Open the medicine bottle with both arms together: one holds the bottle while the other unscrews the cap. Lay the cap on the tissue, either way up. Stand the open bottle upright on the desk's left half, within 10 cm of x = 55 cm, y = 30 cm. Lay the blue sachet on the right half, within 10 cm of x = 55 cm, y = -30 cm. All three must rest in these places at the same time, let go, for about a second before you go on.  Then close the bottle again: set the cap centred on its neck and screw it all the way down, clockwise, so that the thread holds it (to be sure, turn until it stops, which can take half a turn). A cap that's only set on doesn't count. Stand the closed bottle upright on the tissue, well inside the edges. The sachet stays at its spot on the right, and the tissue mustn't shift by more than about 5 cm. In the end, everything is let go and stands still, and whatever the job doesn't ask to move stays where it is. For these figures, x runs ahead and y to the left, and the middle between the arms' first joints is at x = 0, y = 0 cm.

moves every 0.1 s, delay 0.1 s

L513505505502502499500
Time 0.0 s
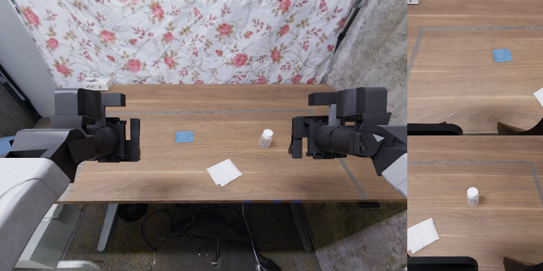C546 R571604337498569572600498504074 L448603332500568573600499500073

L526511510504505498500
L537516514506506498500
L540525514505506497500
L538528514505504497500
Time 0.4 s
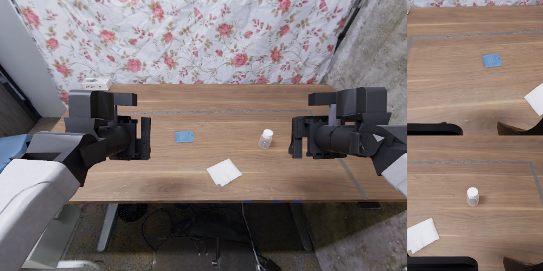C546 R571604337498569572600498504074 L456603336507564577600498493073

L536526517506503497500
L537526519506503497500
L537528520506503497500
L537532520505503498500
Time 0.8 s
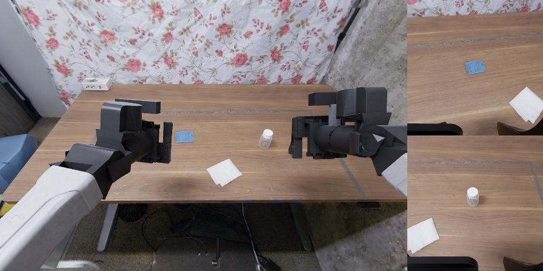C546 R571604337498569572600498504074 L469607340515556581599496484073

L537535519504503498500
L538534518504503498500
L538532518504503497500
L537532518505503497500
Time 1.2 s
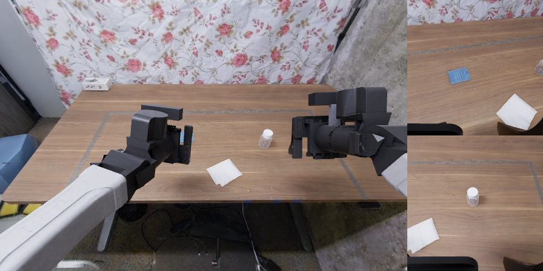C546 R571604337498569572600498504074 L483612345522550584597496477073

L537533517505504498500
L537534516505504498500
L538534516504504498500
L538533515505504498500
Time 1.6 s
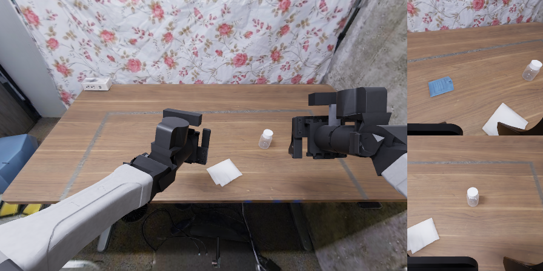C546 R571604337498569572600498504074 L496617351530542586595495470073

L537533515505504498500
L538532515505505498500
L538532515505505498500
L538530515506505498500
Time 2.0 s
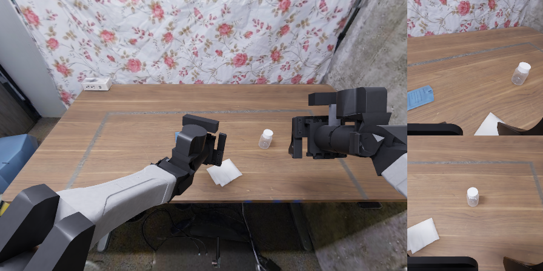C546 R571604337498569572600498504074 L508624356537536586593494463073

L540525517507506498500
L542518519509506497500
L542515520510506497500
L543517518510507498500
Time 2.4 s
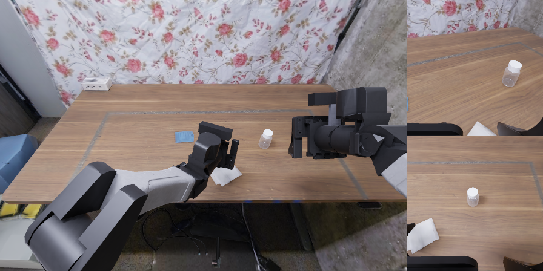C546 R571604337498569572600498504074 L520632360543530585590494457073

L542521517509507498500
L542524516508507499500
L542525515507508499500
L542526513507508499500
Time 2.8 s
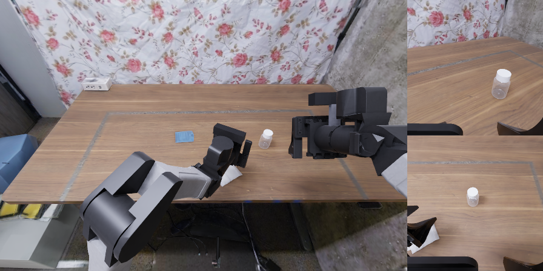C546 R571604337498569572600498504074 L533635367549520585587496451073

L540526511506508499500
L530523506504507500500
L526524503503507501500
L522523503503506501500
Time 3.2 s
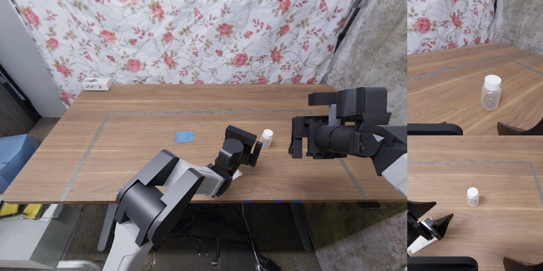C546 R571604337498569572600498504074 L544639371554513583584497446073

L522524503503506501500
L520527500501506502500
L517529498500505503500
L515527498500505503500
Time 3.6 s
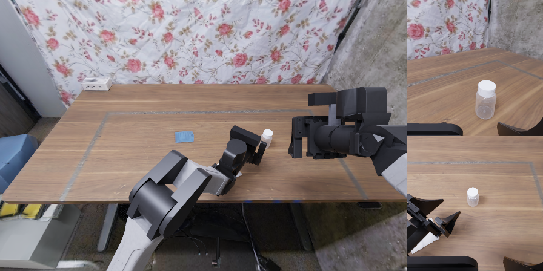C546 R571604337498569572600498504074 L549639374557507582582498443073

L514526498500504503500
L513527497499504503500
L512528497499504503500
L512529497498504503500
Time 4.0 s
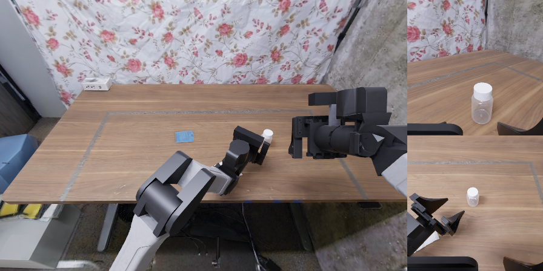C546 R571604337498569572600498504074 L553640375558505581581499442073

L509528496498504504500
L507527495498503504500
L505527494497503504500
L505527494497503504500
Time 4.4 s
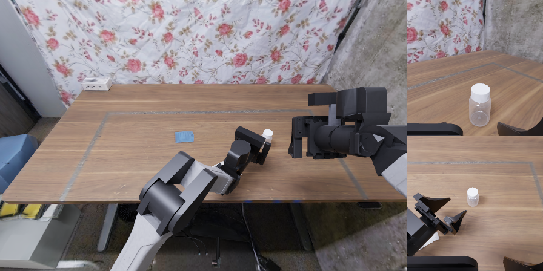C546 R571604337498569572600498504074 L554640376559504580581499441073

L504527494497503504500
L504527494497503504500
L503525494497502504500
L502517495498502503500
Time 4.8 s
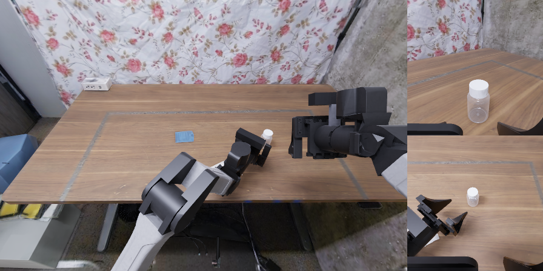C546 R571604337498569573600498504074 L555644375560506580580500440073

L501507497
hold
hold
hold
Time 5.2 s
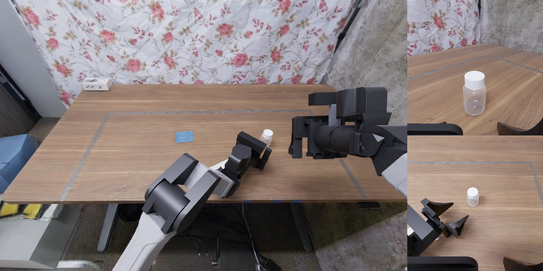C546 R571604337498569573600498504074 L556647374562508578579501438073

L498500501
L498501501
hold
L498501500
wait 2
L508502508
L518503516
L524506522
L523512522
L519520518496499503500
